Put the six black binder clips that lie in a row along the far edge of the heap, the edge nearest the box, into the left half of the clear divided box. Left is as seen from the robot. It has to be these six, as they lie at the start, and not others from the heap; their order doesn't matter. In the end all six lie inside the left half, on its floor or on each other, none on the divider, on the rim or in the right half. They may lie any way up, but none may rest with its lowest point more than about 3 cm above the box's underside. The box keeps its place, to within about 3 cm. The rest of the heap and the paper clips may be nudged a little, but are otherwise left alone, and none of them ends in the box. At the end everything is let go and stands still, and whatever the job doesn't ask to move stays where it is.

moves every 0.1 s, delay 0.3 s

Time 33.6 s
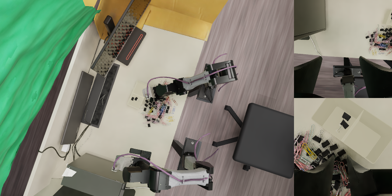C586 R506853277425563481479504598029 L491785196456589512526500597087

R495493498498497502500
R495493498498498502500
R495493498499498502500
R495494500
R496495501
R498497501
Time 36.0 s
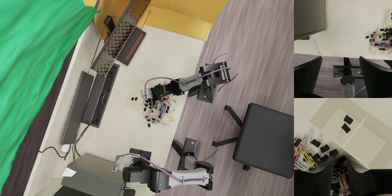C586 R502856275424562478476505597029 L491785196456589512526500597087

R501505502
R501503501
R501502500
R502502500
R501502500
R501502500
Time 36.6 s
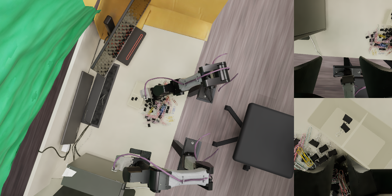C586 R502857276424562479477504597029 L491785196456589512526500597087

hold
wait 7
R501501500500500500480
R501501500500500500480
R501500500500500500487
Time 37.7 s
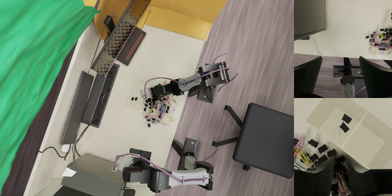C586 R502857276424562480477504597029 L491785196456589512526500597087

R501500500500500500487
R501500500500500500487
R500489500499500503490
R499477499498499505490
R502465499498499507490
R504455498497498509490
R498448497497497511490
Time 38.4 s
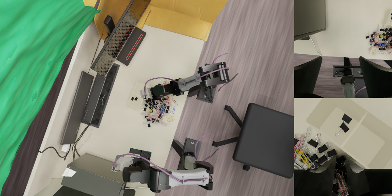C586 R502857276424562480477504597022 L491785196456589512526500597087

R494447496498496511490
R487462492502492507490
R479471490504489504490
R474481488507484502490
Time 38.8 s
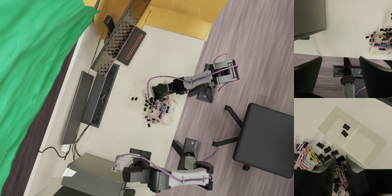C586 R502846276420557479476503597022 L491785196456589512526500597087

R472491487509481499490
R470494487510479499490
R467492486510477500490
R467490486509476502490
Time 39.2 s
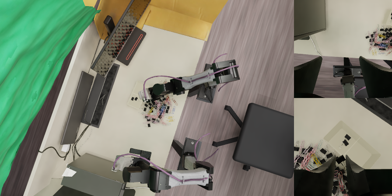C586 R496840274422557474467498594022 L491785196456589512526500597087

R468490486507476503490
R473490487506478504490
R476490489504480504490
R485491492502485503490
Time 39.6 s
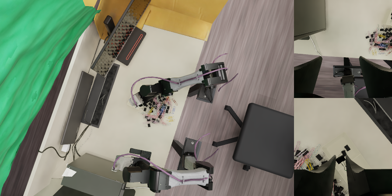C586 R486841270431564465448490585022 L491785196456589512526500597087

R489496494501489502490
R492500495500491500490
R493501496499494500490
R496501497499496500490
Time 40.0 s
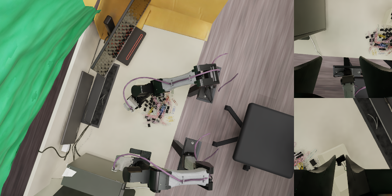C586 R480840268437565458434484574022 L491785196456589512526500597087

R499500498498497500490
R499500498498498499490
R501503499
R501504499498498498490
